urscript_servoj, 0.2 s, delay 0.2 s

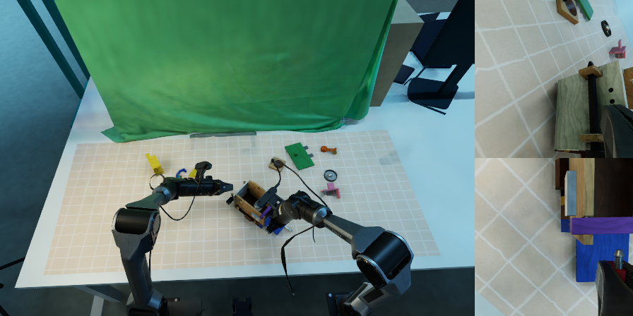R joints 37 95 -56 3 41 -12, 271 -87 75, 19 18 -97, 72 -69 2, 6. L joints -11 113 -63 -85 53 72, 393 70 92, 25 -83 -49, -39 -55 74, 0. Camera -112 33 1027, 56 0 -83, -2 -100 -2
servoj([0.6448, 1.6536, -0.9766, 0.0496, 0.7086, -0.2063]) # right
rq_move(239) # right
servoj([-0.1840, 1.9655, -1.0928, -1.4844, 0.9320, 1.2644]) # left
rq_move(255) # left

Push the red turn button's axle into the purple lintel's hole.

servoj([0.6464, 1.6534, -0.9829, 0.0493, 0.7066, -0.2047]) # right
rq_move(255) # right
servoj([-0.1952, 1.9714, -1.0941, -1.4974, 0.9236, 1.2719]) # left
